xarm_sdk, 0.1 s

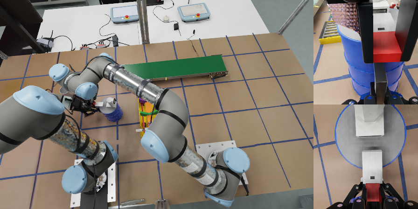R 407 342 177, 0 -3 -100, -99 15 0, 19. L 406 330 82, -10 -84 -53, -99 13 -1, 13. Camera -36 -11 1019, 42 -3 -91, -11 -99 -2
right.set_servo_cartesian([407.3, 342.4, 177.1, 180.0, -1.5, -98.4])
right.set_gripper_position(188)
left.set_servo_cartesian([405.7, 330.4, 81.5, -179.3, -57.9, -97.9])
left.set_gripper_position(128)

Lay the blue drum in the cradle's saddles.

right.set_servo_cartesian([407.4, 336.6, 176.1, 180.0, -1.4, -98.5])
right.set_gripper_position(3)
left.set_servo_cartesian([405.7, 330.7, 81.7, -179.1, -58.0, -98.0])
left.set_gripper_position(0)
